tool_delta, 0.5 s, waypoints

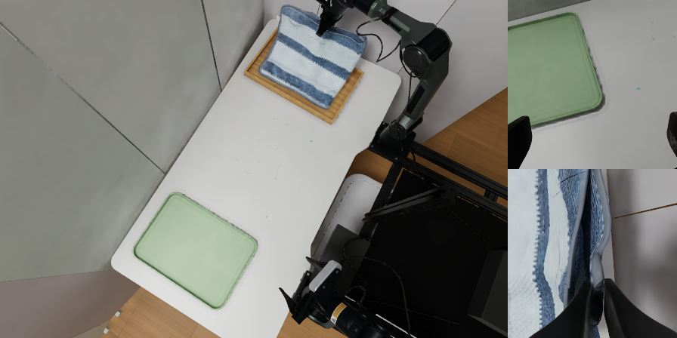R 241 846 762, -6 92 39, 53 -31 79, 9. L 110 832 -59, -59 62 52, 70 7 71, 100. Camera 1088, 0 96 27, 100 0 0

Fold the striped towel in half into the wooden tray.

R497504508498500500491 L500500500
